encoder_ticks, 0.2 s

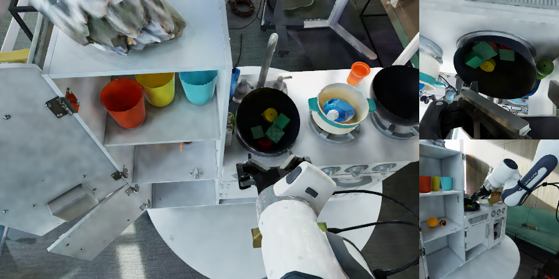R joints -45 -15 46 -141 -38 185 36, 620 74 97, 78 -5 -62, -5 99 -14, 82. Camera 364 201 682, 45 1 -89, 1 -100 0
1540,1876,2569,444,1621,4153,2460,82

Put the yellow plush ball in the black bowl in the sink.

1469,1777,2674,388,1622,4176,2514,81
